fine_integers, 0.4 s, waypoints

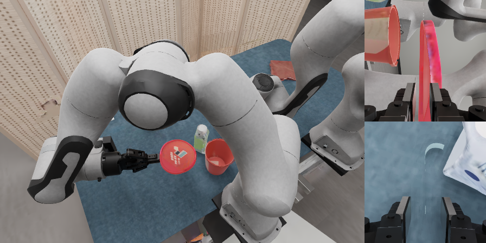R 317 99 34, 32 11 -94, 32 -95 0, 26. L 238 467 182, -40 -92 -3, -1 -3 100, 12. Camera -70 548 793, 51 -32 -80, -53 -85 0
31738,9913,3432,-29989,-4961,-5268,2572,23779,46749,18242,15807,-3237,-3176,1173

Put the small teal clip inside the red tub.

31862,9988,3031,-29971,-4993,-5272,2582,23781,46757,18248,15810,-3238,-3176,22
